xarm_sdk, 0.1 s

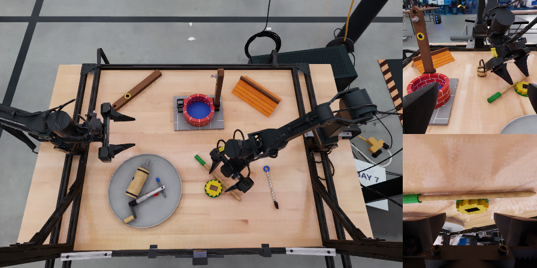R -138 -76 40, -44 55 -70, -77 -63 -1, 80. L -13 207 204, 7 -99 -14, -100 -6 -5, 80. Camera -304 6 933, 36 -2 -93, -2 -100 2
right.set_servo_cartesian([-137.9, -76.2, 39.8, -179.1, 45.2, -50.0])
right.set_gripper_position(850)
left.set_servo_cartesian([-13.2, 207.1, 204.4, -161.7, -81.7, -104.4])
left.set_gripper_position(850)

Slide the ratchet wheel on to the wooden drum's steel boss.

right.set_servo_cartesian([-139.3, -75.4, 38.7, -179.0, 45.3, -49.8])
left.set_servo_cartesian([-13.4, 207.3, 204.2, -161.5, -81.7, -104.7])
